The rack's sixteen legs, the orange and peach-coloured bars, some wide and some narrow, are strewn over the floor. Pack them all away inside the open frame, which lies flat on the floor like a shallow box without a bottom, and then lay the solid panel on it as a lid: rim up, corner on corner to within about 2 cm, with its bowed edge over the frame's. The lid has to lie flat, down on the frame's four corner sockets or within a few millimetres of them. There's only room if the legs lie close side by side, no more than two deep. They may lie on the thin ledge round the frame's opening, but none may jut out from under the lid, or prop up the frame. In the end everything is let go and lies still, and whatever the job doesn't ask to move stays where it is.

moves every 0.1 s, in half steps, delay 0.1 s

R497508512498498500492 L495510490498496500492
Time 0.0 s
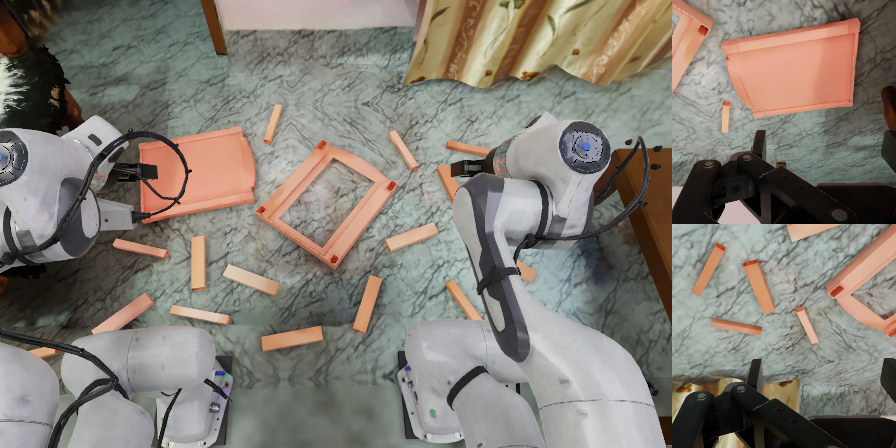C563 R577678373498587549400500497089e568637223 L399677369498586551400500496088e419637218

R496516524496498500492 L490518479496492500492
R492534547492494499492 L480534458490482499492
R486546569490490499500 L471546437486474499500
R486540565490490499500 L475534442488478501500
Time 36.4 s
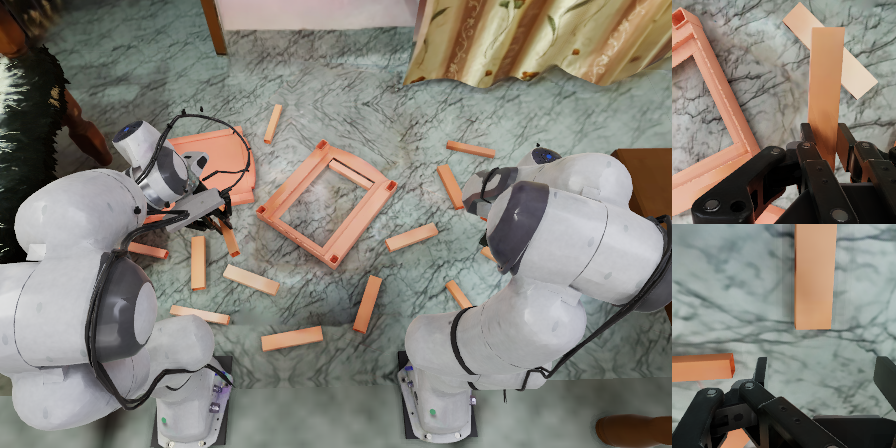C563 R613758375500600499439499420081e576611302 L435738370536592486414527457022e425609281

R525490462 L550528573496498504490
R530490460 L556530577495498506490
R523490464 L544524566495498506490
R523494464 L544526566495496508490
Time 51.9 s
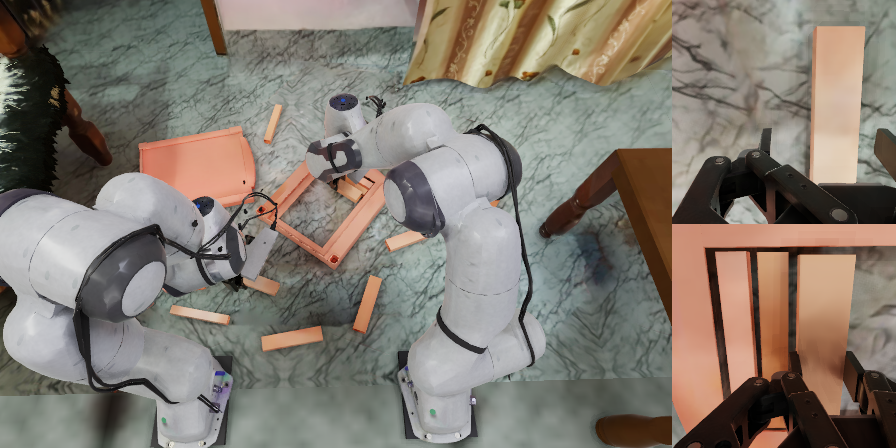C563 R507768423500600500441500419036e548632338 L446773350516598494464501407080e426611298

R503492494 L493502489
R503492492 L495500492
R503492492 L495500492
R503492492 L495500492
R503492492 L495500492
R503492492 L495500492
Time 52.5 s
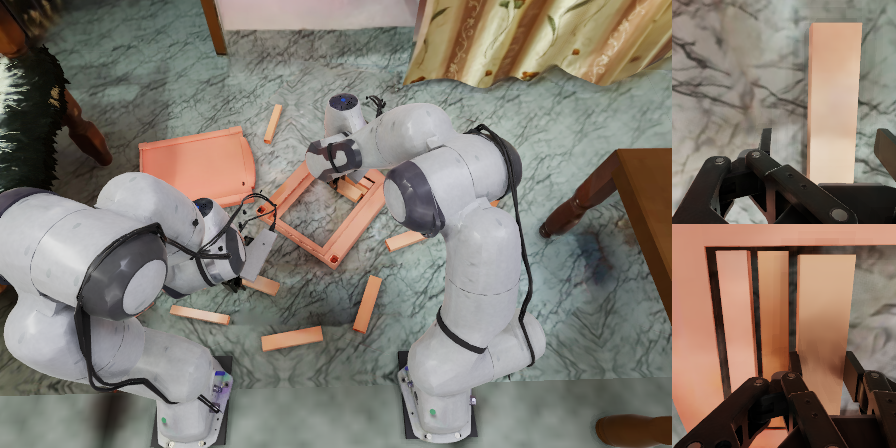C563 R507768423500600500441500419036e548632338 L446773349516599494464501407080e426611299

R503492492 L495500494
R503492492 L497498494
R503492492 L498498496
R503492492 L498498498
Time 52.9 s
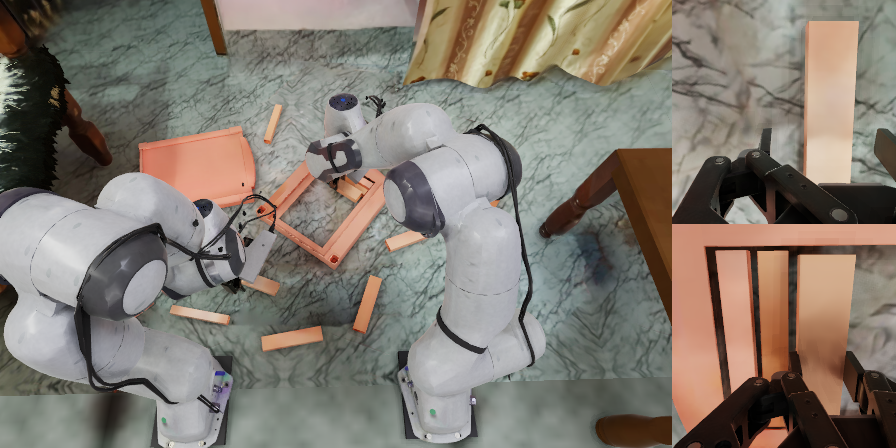C563 R507768423500600500441500419036e548632338 L445773349516599494464500407080e426611299

R505492492
R505492492 L498496498
R505494492 L498496498
R505496492 L498496498
R505498490 L498496498
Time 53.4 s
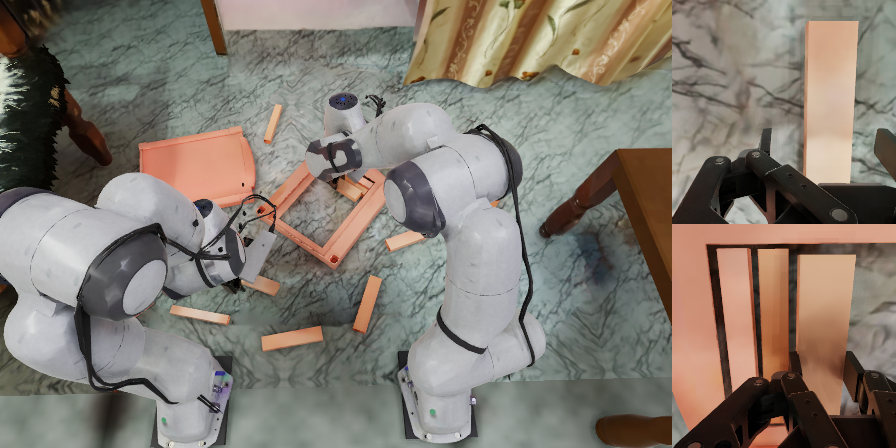C563 R506767424499600500441500419036e548632338 L445773348516599494464500407080e426611299

R505498490 L498496498
R505502488
R505506486
R505512488 L500496500500498500460
R503518492 L500496500500498500460
R503518494 L500496500500498500460
R502520496 L500496500500498500460
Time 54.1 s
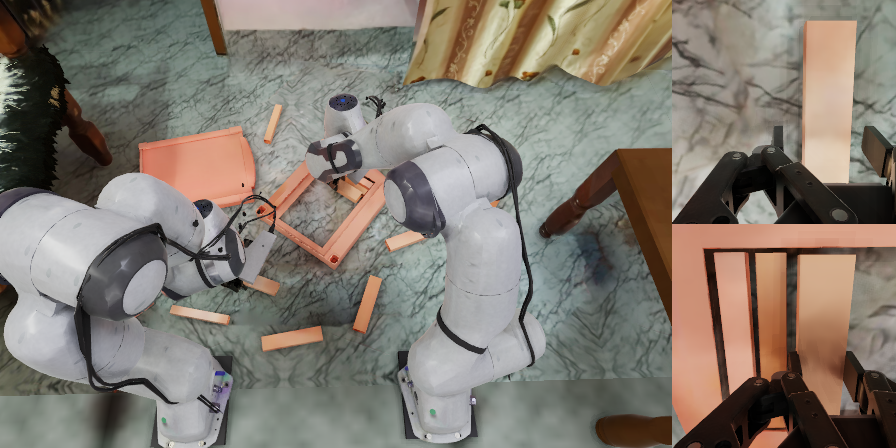C563 R507768423500600500441500419036e548632338 L445774348516599494464500407064e426611299

R500518498500498500514 L500496500500498500460
R500518500500498500510 L500496500500498500461
R500516500502498500510 L500490498500498500465
R500516500502500500507 L500490498500498500465
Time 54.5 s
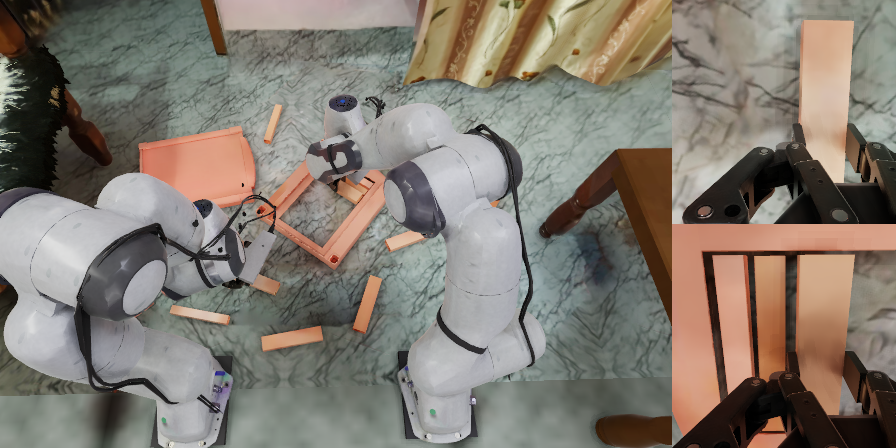C563 R507768422500600499441500419043e548632338 L445774348516599494464500407035e426611299

R500516500 L500490498500498500465
R500516500 L500490498
R500516500 L500490498
R500516502 L500492498
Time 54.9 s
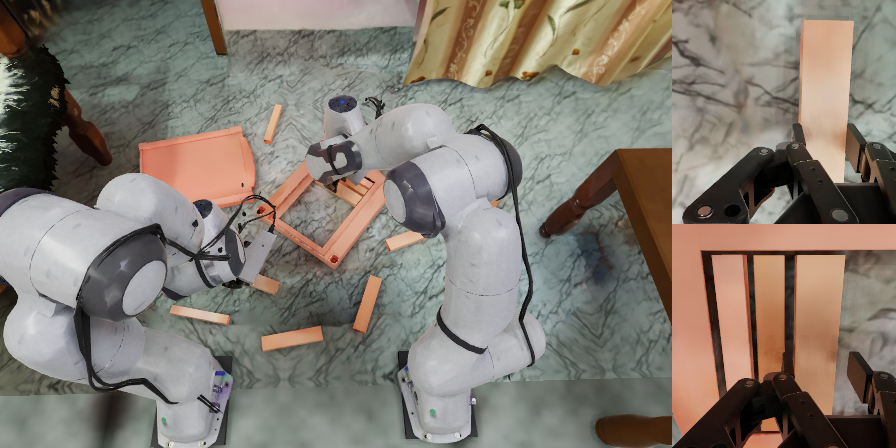C563 R507769422500600500441500419045e547632338 L445773348516599494464500407035e426611298

R500514502 L500494498
R500512502 L500496498
R502510502
R502508502
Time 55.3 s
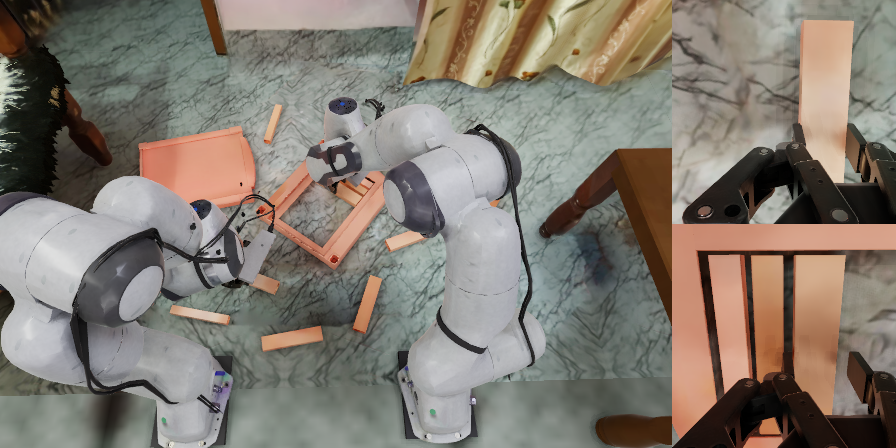C563 R507770422500600500441500419045e547632338 L445772348516599495465501406035e426611297

R502492504 L502486498
R502478504 L502472498
R514452503500502500500 L504442504
R528426504500506500500 L505416508
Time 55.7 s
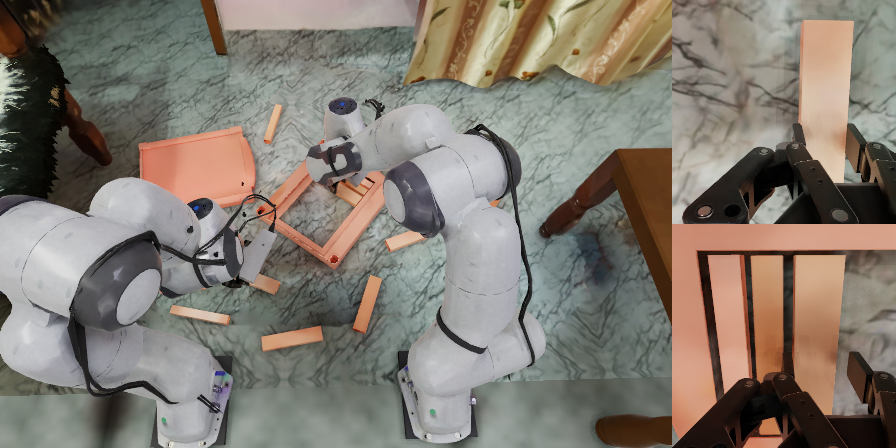C563 R507769422500600500441500419045e548632338 L446771348515599494464500407035e425611294

R558420503498512500535 L516410525502502498490
R585426497496516500535 L525414540504504498490
R601440491496520500535 L536424551504506500490
R608458485496522502523 L549446564500508500490
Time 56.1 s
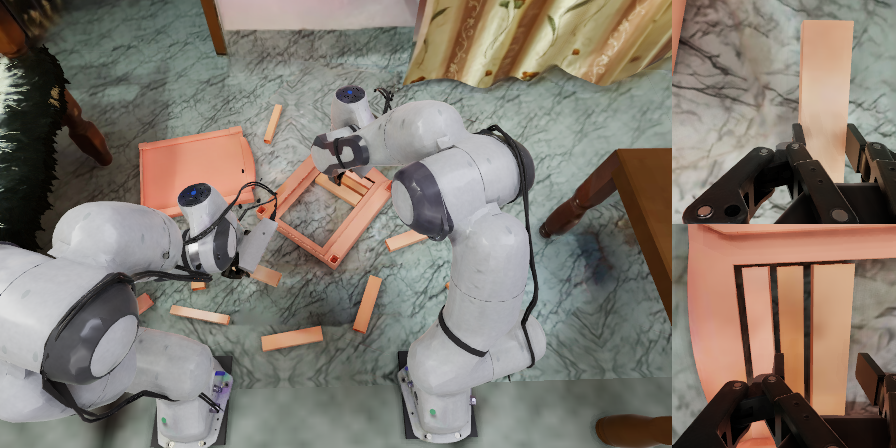C563 R513761425501600502437502422064e551628335 L448759351516599494463500407035e422609280

R606472481496522502511 L559464577498508500490
R600478481496522504500 L565478584498508500490
R568482482496518504500 L550494567496506500490
R564484483495518506500 L554510569494508499490
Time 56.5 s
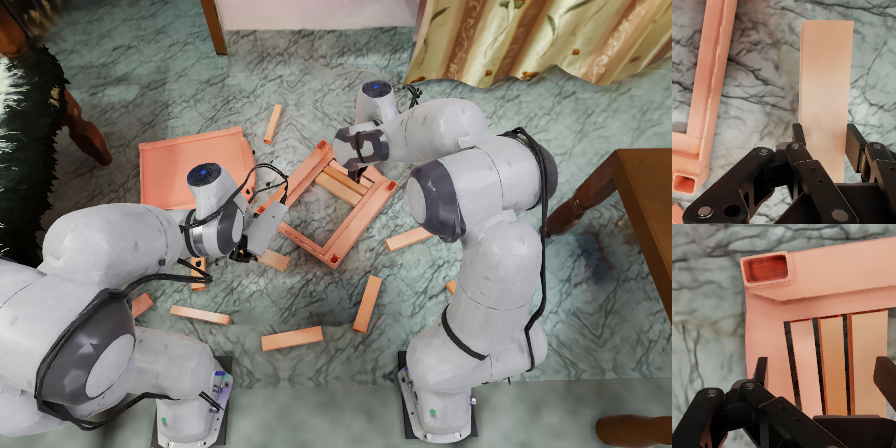C563 R529758425503600502430503428081e555625332 L455751359516599496460503408035e422609277

R567486486497520506500 L558518573492508499490
R579486487497522508500 L567520584492508499490
R561486487497518508500 L558522569492506499490
R565486488499518508500 L562524574492506499490
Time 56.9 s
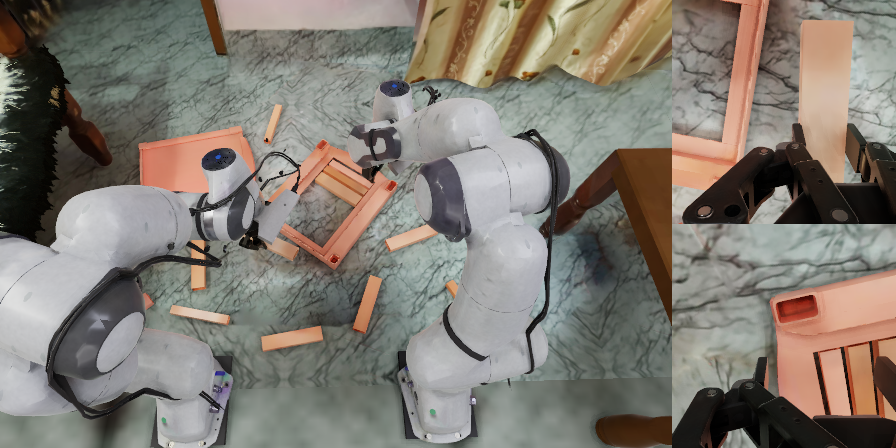C563 R540757425504600501424503435081e558624331 L461749367515599496457503410035e423609284

R569486490499518508500 L566526576492508499490
R579486491499520508500 L573524585492508497490
R559486491499516508500 L560524569492506497490
R563486491501516508500 L564526574492506497490
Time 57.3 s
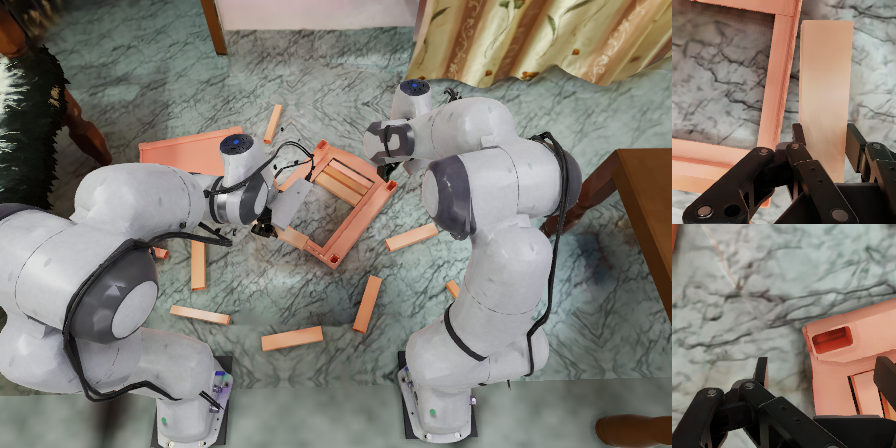C563 R552757425504600500419503442081e561623330 L467749375514599496454503411035e425610293

R565488492501518508500 L566528576492508497490
R579488493501520508500 L575526585492508497490
R559488493501516508500 L564526568492506495490
R563488493501516508500 L568530572492506495490
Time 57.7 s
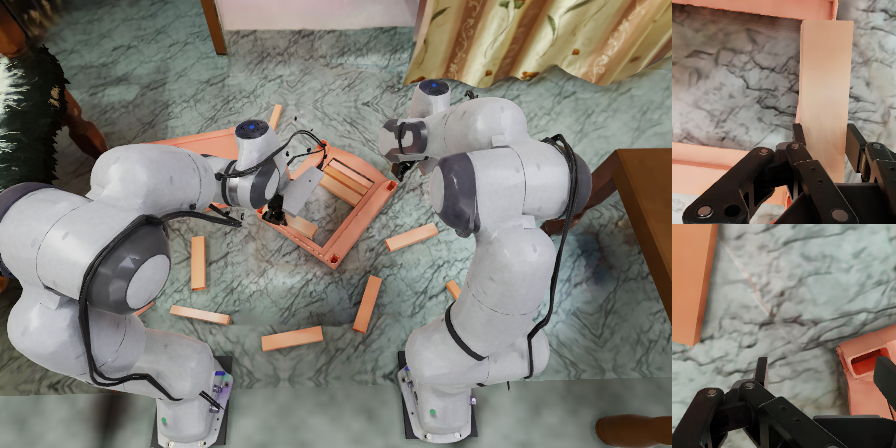C563 R563757425504600500414503449081e564623330 L473748384513599495451502413035e427612302

R565488494501516510500 L572532575492508495490
R577490495501518510500 L579530581492510497490
R559490495501514508500 L570530566492508497490
R563496495501514508500 L576536569492506497490
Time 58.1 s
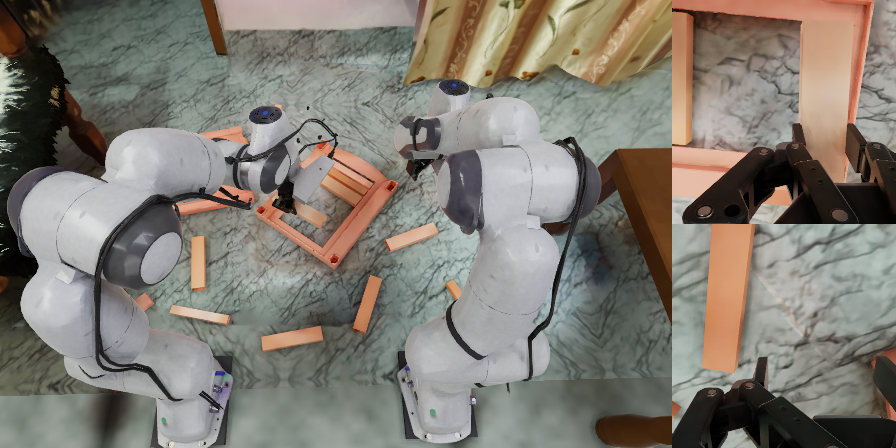C563 R574757425504600499410503457081e567623330 L480748392513599494448502414035e428615310

R564502500501514508500 L578540573494508495490
R574506500501516508500 L581542581494508495490
R582522503501518508500 L587548588492508495490
R580534507501516508500 L585556588492508497490
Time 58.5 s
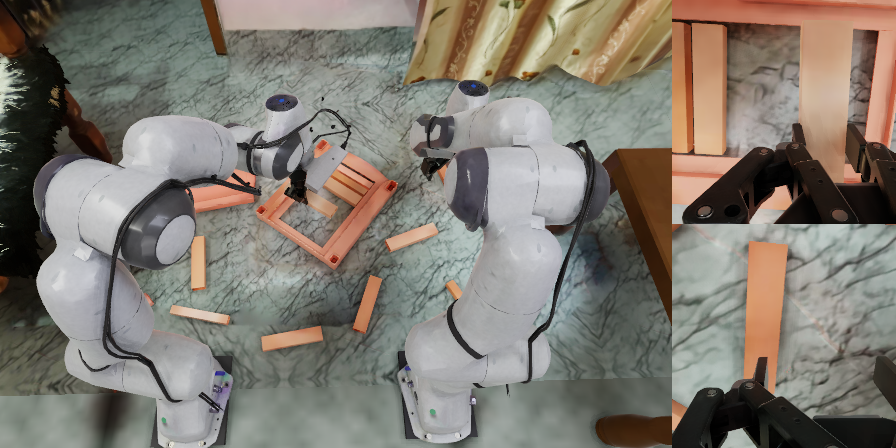C563 R585757424504600499406504465081e570623330 L487748400513599494445502416035e431620318

R563540510501512508500 L575560579492508497490
R543550514501508508500 L563570566492506497490
R527554518501504508500 L550576553494504497490
R516552521503502508500 L540576544494502497490
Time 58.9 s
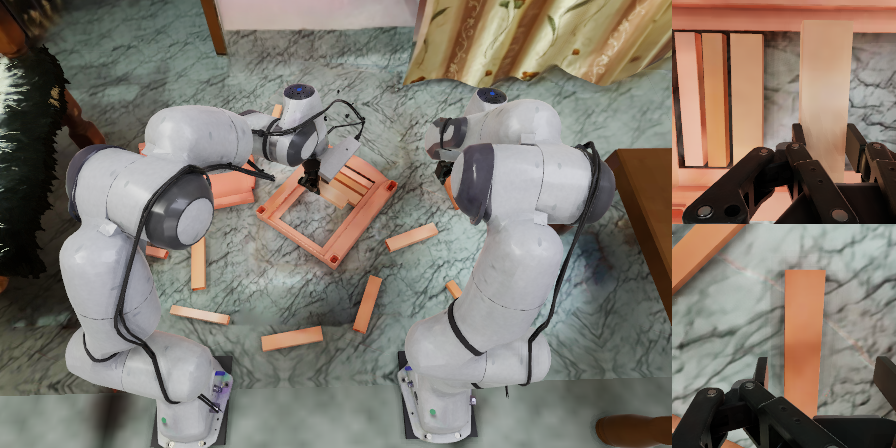C563 R595762423504600499404503472081e573625333 L495752409513599493442501418035e434626327

R510542523503500508500 L533568533494502497490
R506534521501498508500 L528562527
R504528520501498506500 L524558522
R502524520501498506500 L521558518
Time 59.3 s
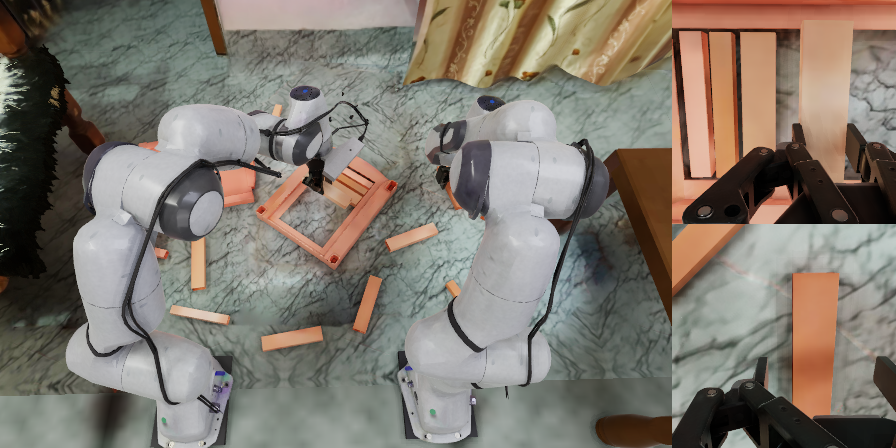C563 R597768423503600499404503474081e574627336 L497757412513599491441500419035e436630332

R500524520503498506500 L519558516
R500524520503498508500 L521556516
R498524520503498508500 L521556518
R498526518501498508500 L521558518
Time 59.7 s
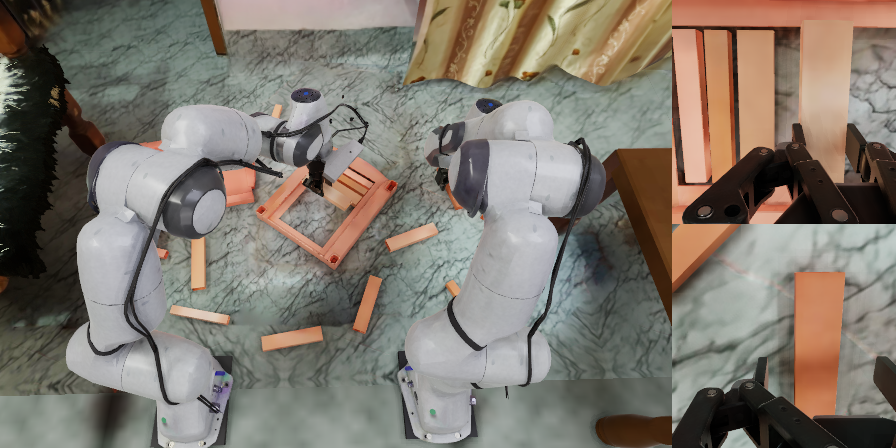C563 R597771423504600499404503474081e574629338 L497759412512599490441499419035e436631333

R498520518501498508500 L521554518
R498514520501498508500 L521550518
R498510520503498508500 L521544518
R498506520503498508500 L521542518
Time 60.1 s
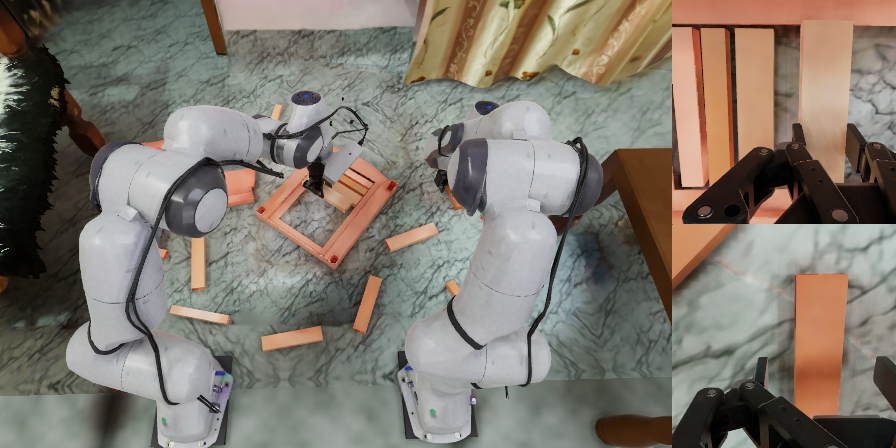C563 R597773423503600498404503474081e574630339 L497761412512599490441499419035e436632334

R498506518503498508500 L519540516
R498506518503498508500 L515538511
R498506518503498508500 L513536509
R498506518501498508500 L511534507
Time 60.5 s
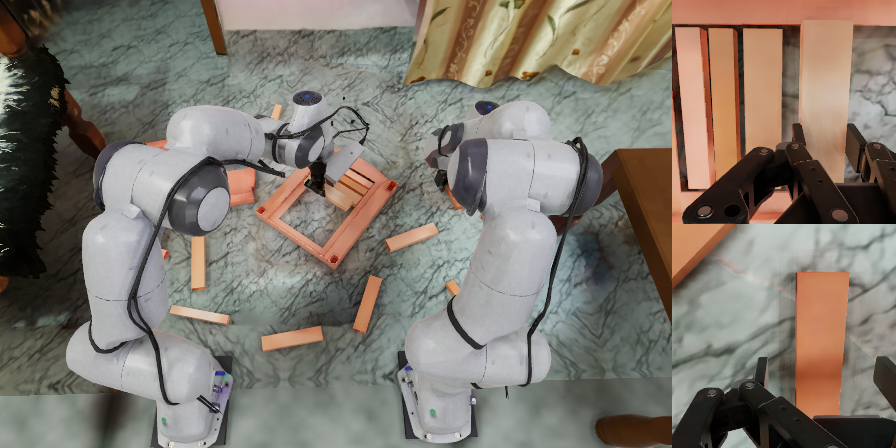C563 R597773423503600499404503474081e574630339 L498762413513599491441500419035e437633335

R497506516501498508500 L511534507
R497506516501498508500 L510532505
R497508516501498508500 L508526505
R497508516501498508500 L508522505
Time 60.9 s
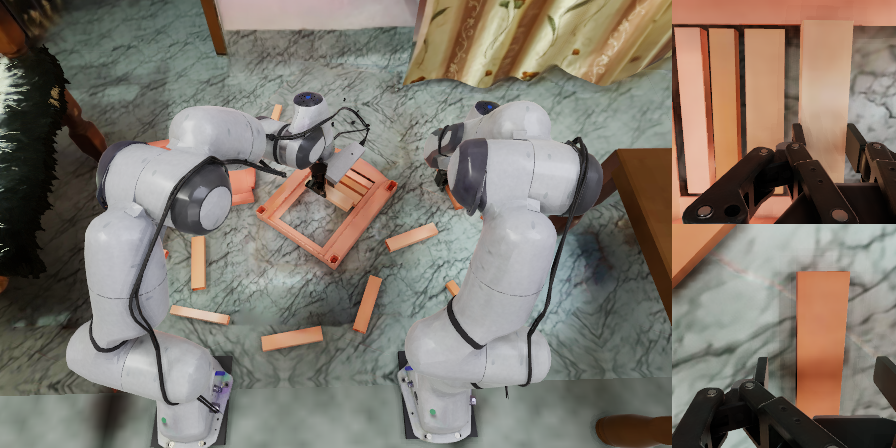C563 R597773423503600499404503474081e574630339 L499763413513599490441500419035e437634336

R497508516501498508500 L506520505
R497506516501498508500 L506520505
R497506516501498508500 L506520503
R499506516501498506500 L506520503
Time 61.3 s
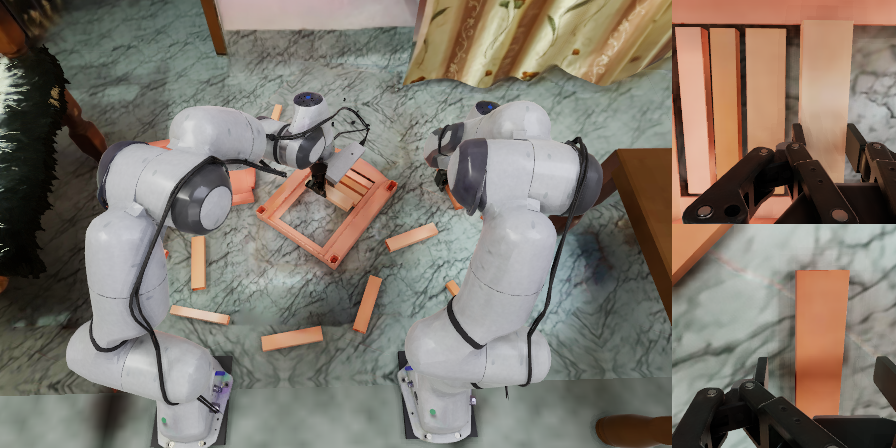C563 R597773424503600499404503474081e574630339 L499764414513599490442500419035e437635336

R499506512501498506500 L506520503
R497506512501498506500 L506520503
R497504510501498506500 L506520503
R497504510501498506500 L506518503
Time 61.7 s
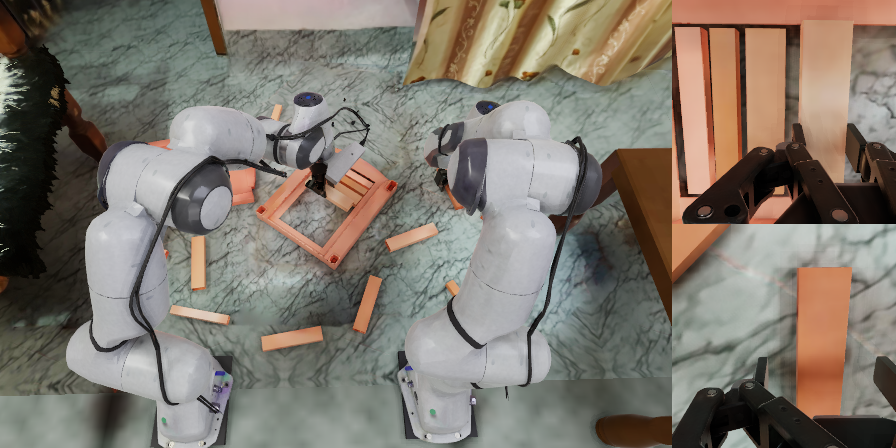C563 R597773424503600499404502474081e574630339 L499764414513599490442500419035e437635336

R497504510501498506500 L506514505
R499504510501498506500 L504508502
R499504510501498506500
R499504510
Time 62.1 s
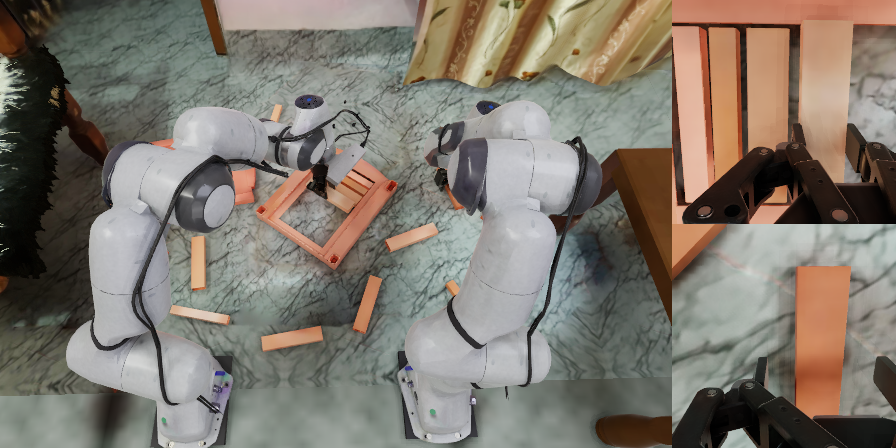C563 R597773424502600499404502473081e574630340 L500767414514599490442500419035e438636338

R499504508 L500496500
R497502508 L498494500
R497502508 L498496500
R499502508 L498496498
R499502508 L498500498
R499502508 L498504500
R499502506500500504460 L500510500
R499502506500500504460 L502516502
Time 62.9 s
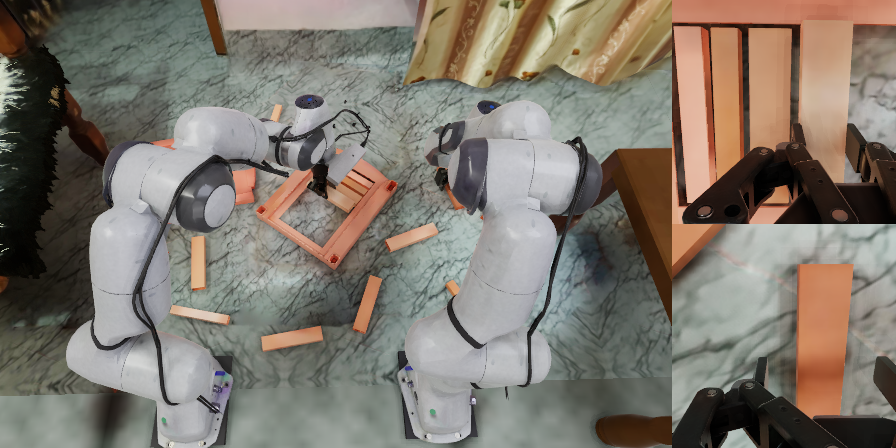C563 R597773425501600500404501473081e574631340 L500767414514599490442500419035e438637338

R499502506500498502460 L502516502
R498502504500498502460 L502514502
R498502502500498502460 L500508502500500500514
R498502502500500502460 L498504502500500500510
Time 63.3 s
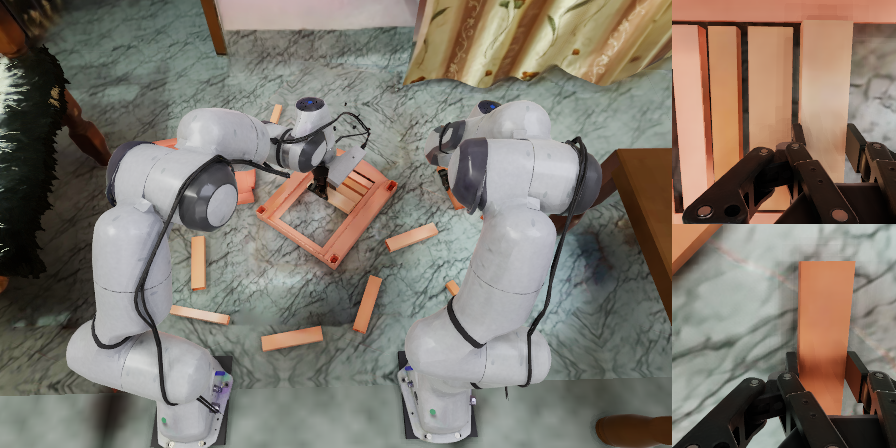C563 R597773425501600500404501473038e574631340 L500769414514598490442500419035e438638339

R498502502500500502465 L498500502500500500510
R498502502500500502465 L498498500502500500506
R498502502500500502465
hold
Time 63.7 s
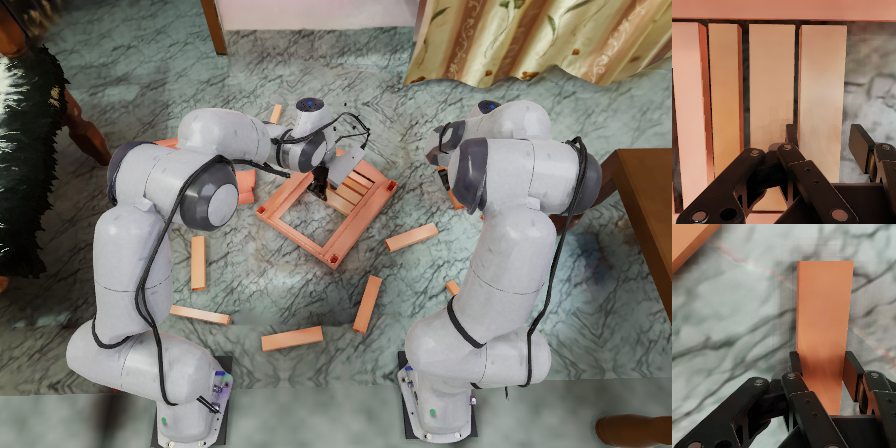C563 R597773425501600500404501473035e574631340 L500769415514599490442500419045e439638339

hold
L496498498
L496498498
L496498496
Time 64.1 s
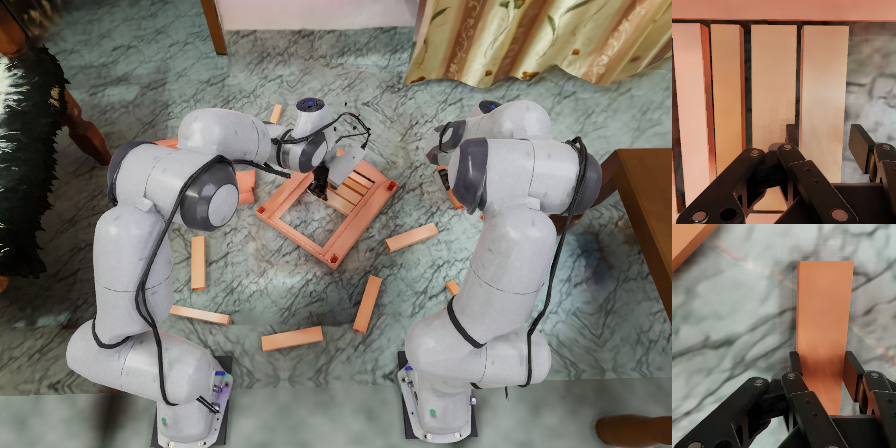C563 R597773425500600500404500473035e574631340 L501769415514599490442500419045e439638339

L498498496
R500488500 L498484496
R500474500 L498470496
R494444499 L485444489500502500500
R490414495498498500490 L472420481500506502500
R469402487500494500490 L445418463500512502534
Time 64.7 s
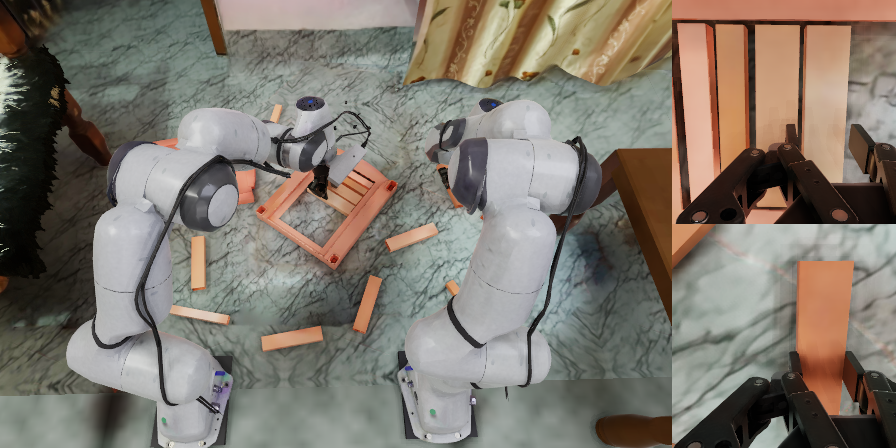C563 R597772426500600500404500473036e574630339 L501768416514599491442501419045e438637338

R448396477500490500490 L420424445500518504534
R431400468500486498490 L400438429500520504534
R441424461498488496490 L412456432498516504522
R438442452499486494490 L412468426498518502509
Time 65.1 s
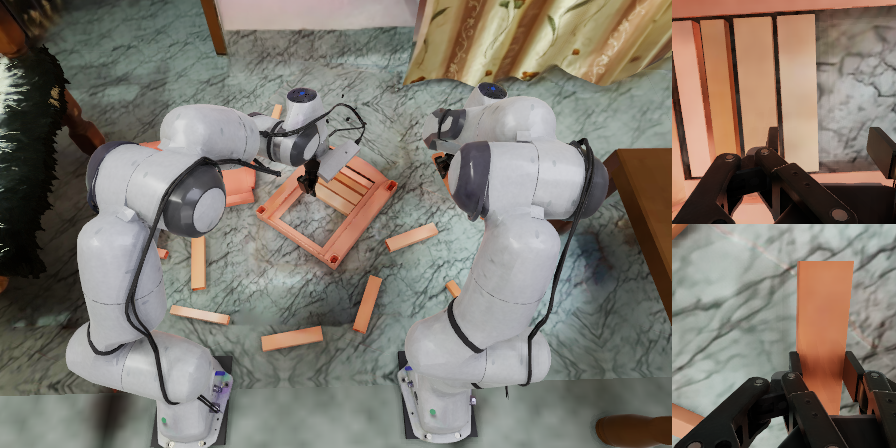C563 R591762429498600501405498470036e573627335 L495760414512599492437502423070e436631334

R434458446499486494490 L414474426498520502500
R427464443499484492490 L410480422500522502500
R442466449499486492490 L426480433500516500500
R440468449499486492490 L424480433502516500500
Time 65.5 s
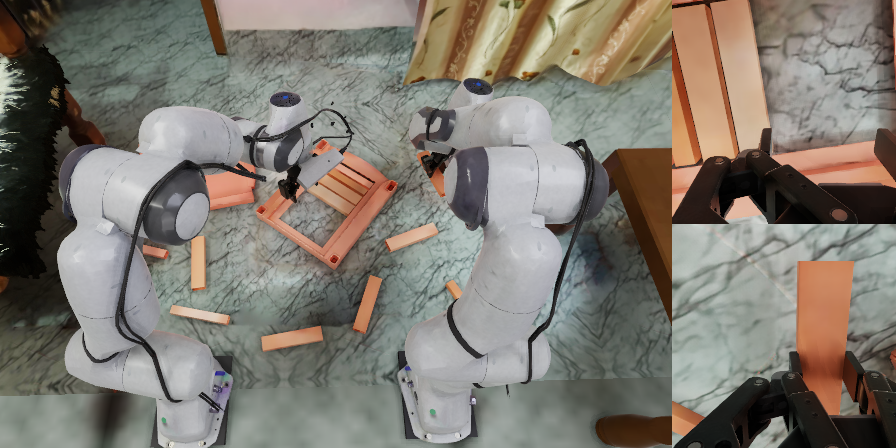C563 R579757426496600500407497463036e570623331 L483757407509599491430499429080e432625327

R438470450501486492490 L422482431502518500500
R428474448501486490490 L414482428504522500500
R444476451501488490490 L427484435502518498500
R440476453501488490490 L423484435504518498500
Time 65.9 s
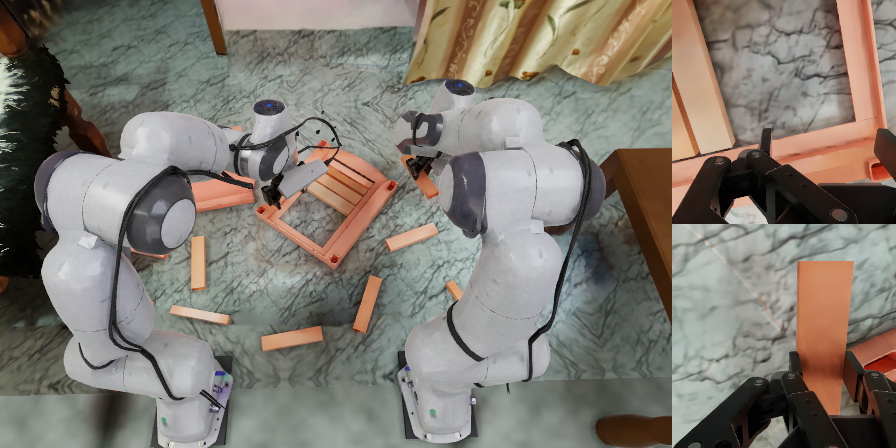C563 R566756423496600499411496454036e567621328 L471757400506599491423499436080e428621321

R438476454503488490490 L422484433504518498500
R432476454503486490490 L414484428504520500500
R447478459503490490490 L427484435502516500500
R443478459505490490490 L426482433504516500500
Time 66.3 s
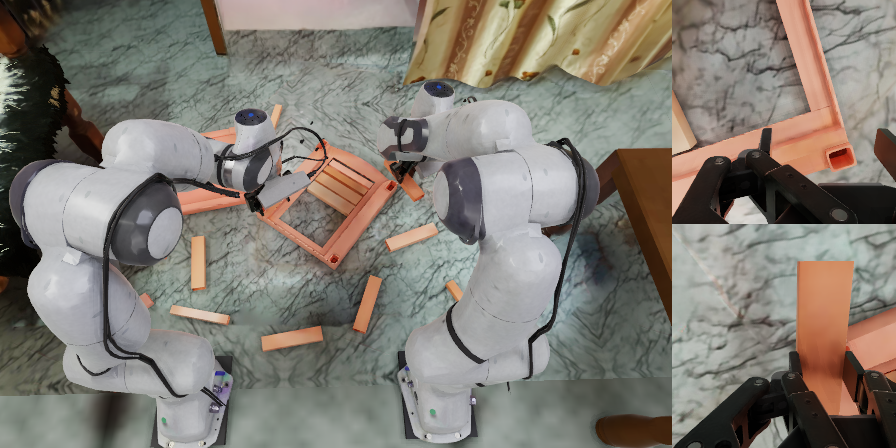C563 R554755420496600498415495447036e564620326 L460757394504600492418499443080e425617315

R443478459505488490490 L422482433504518498500
R433478458505486490490 L412484430504520498500
R449478461505490490490 L425484437504514498500
R447480461505490490490 L423484437504514498500
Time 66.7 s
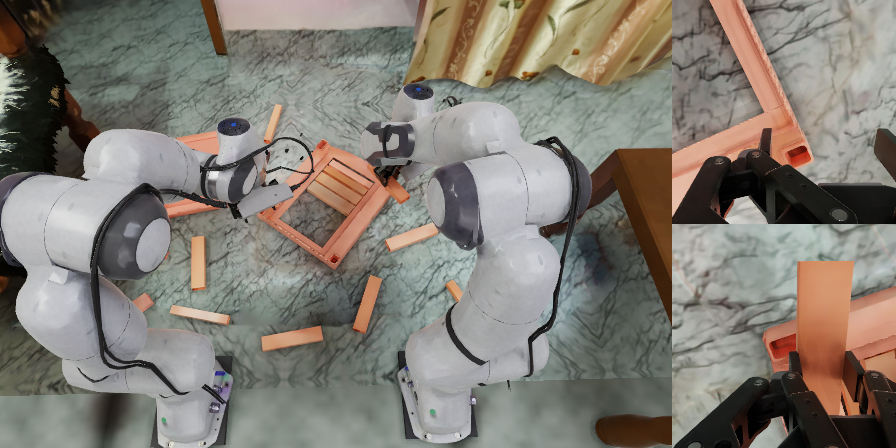C563 R542755417495600497420495441036e561620325 L450757388503600493413499452080e423614308

R445480461507488491490 L421484435504516498500
R437480460507486491490 L416486430506518499500
R451480464507490489490 L427486437504514498500
R447480465507490489490 L425486435506514499500
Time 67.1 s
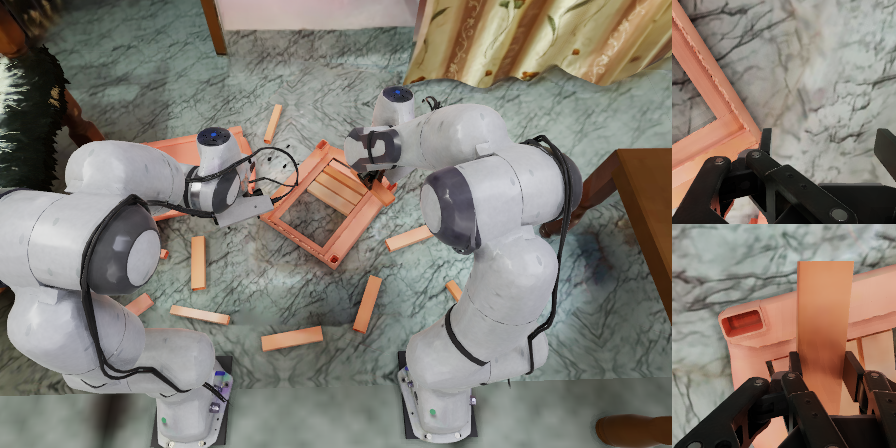C563 R531755414495600497424494435036e558620325 L439757382501600494409499459080e422612302

R445480467507488491490 L424486433506516499500
R437482466507486491490 L416488430506518499500
R452482472507490491490 L429488438504514498500
R448484475509490491490 L425492437506514499500
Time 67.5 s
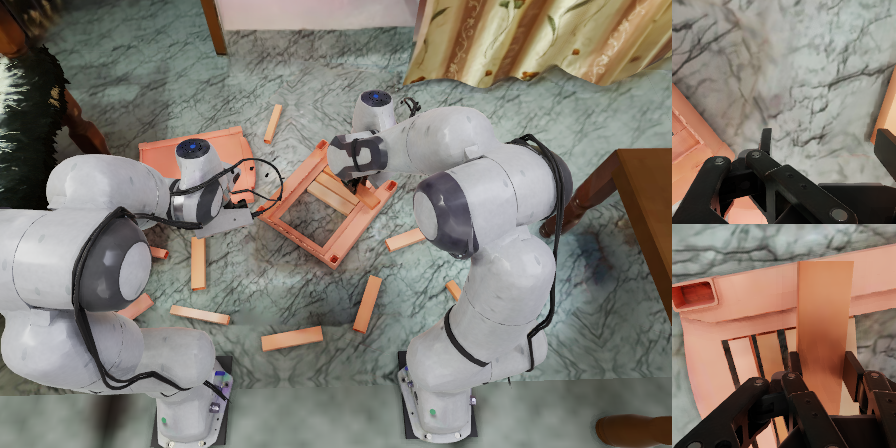C563 R519755411496600496429495429036e556620324 L429757376500600495405499468080e420610295

R444488477509488491490 L425498437506516499500
R435490480509486491490 L418502433506518499500
R425500481507486493490 L414516430506518499500
R425508485507486493490 L416524432506518499500
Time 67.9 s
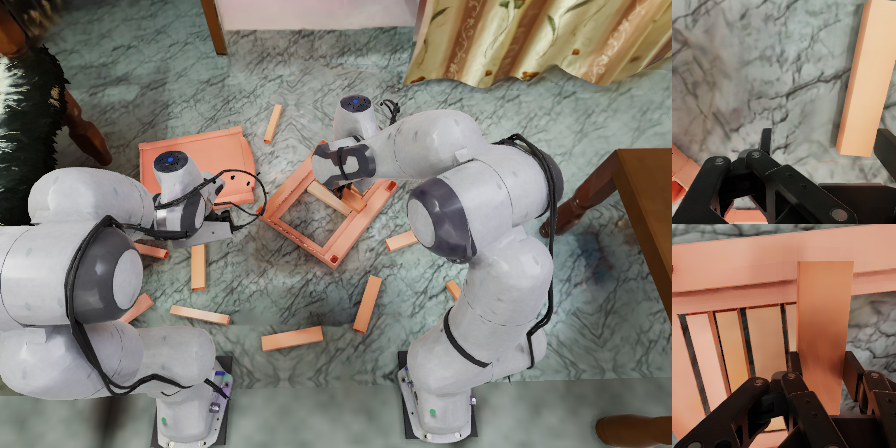C563 R508755406496600497435495424036e553620323 L418758370500600497403500476080e419610291

R441514491507488493490 L431524442506514501500
R458528498507492491490 L450530453504510500500
R474534504507494493490 L465534465504508502500
R481536506509496493490 L476538472502506500500
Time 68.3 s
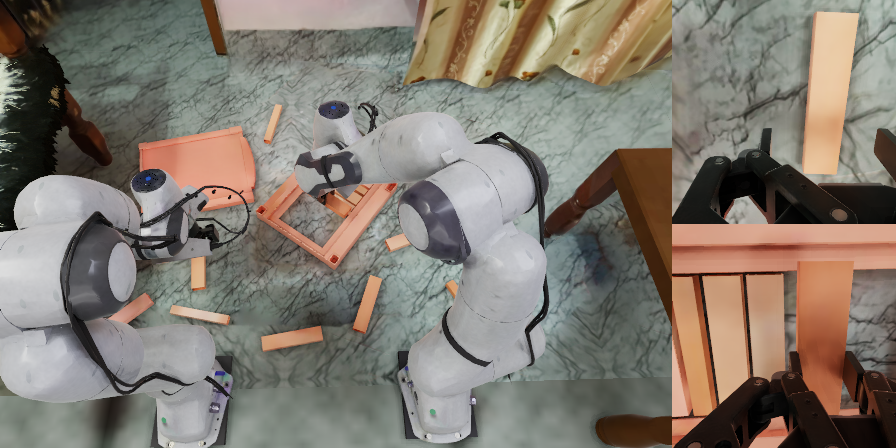C563 R498757403497600496441495420036e550621324 L409762364501600500402501482080e417610290

R489528509509498493490 L480536476
R497524510509500493490 L484538479
R501520508507502493490 L485536483
R505516508509502493490 L487532485
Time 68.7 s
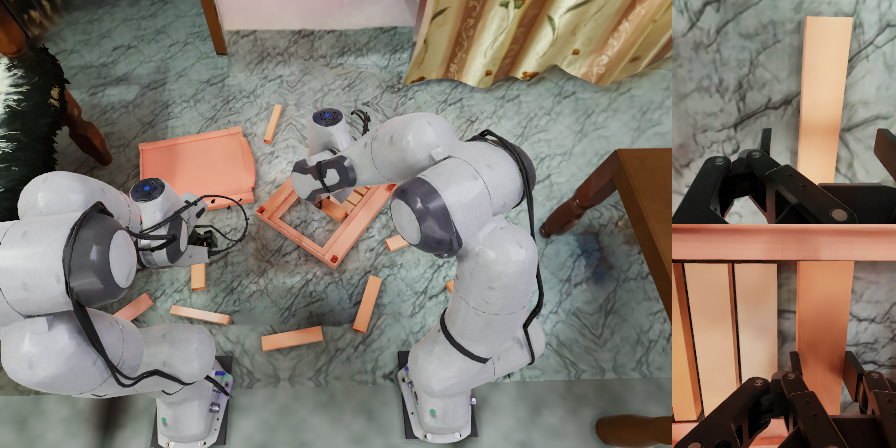C563 R495762403497600496442495418036e548624328 L408766362500600501401501483080e416610294

R507516509509502493490 L489530485
R507514509509502493490 L489526487
R507514509509502493490 L489524489
R507514509509502493490 L487524489
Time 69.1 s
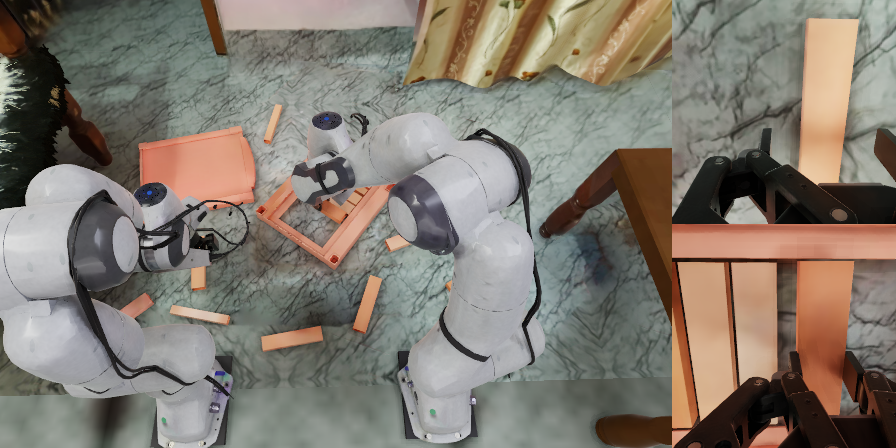C563 R495765403497600496442495419036e547625329 L408770362501600501401501483080e415611299

R507508509509502493490 L487518491
R507504509507502493490 L487514491
R507500509507502493490 L487510491
R507496509509502493490 L489506493
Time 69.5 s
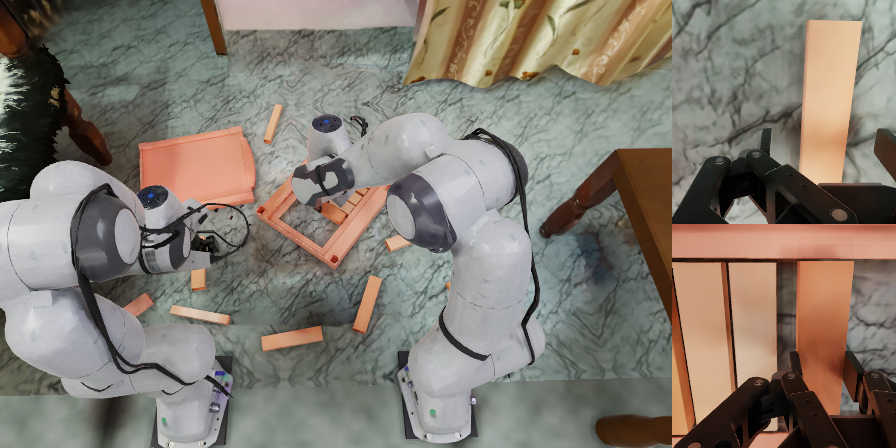C563 R495767403497600496442495419036e547626330 L408772361501600501401501484080e415612301

R509496509509502493490 L489504493
R509496507509502493490 L489504493
R509496507509502493490 L489504491
R509496507509502493490 L489504491
R509496507509502493490 L489504491
R509496507509502493490 L489504491
R510496505507502493490 L489504491
